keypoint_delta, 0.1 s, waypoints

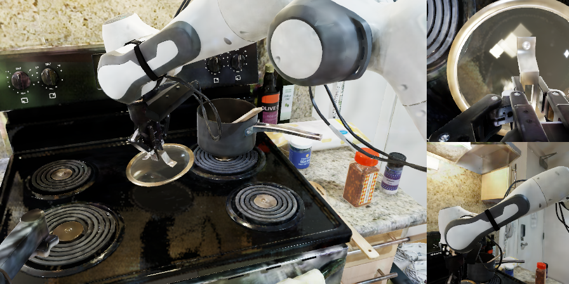R -142 502 849, 16 98 9, -52 16 -84, 18. Camera 574, 0 48 87, 100 0 0

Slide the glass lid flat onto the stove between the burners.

R509505482462509470480499500
